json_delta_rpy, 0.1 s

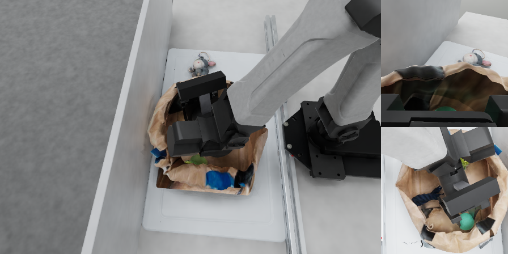R 301 -62 27, 33 -85 -40, -92 -39 6, 33. Camera 293 261 551, 3 -46 -89, -100 -8 1

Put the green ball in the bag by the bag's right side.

{"arm": {"position": {"x": -0.1, "y": 0.2, "z": -0.4}, "rotation": {"roll": 0.1, "pitch": 0.1, "yaw": 0.0}, "grip": 0.89}}
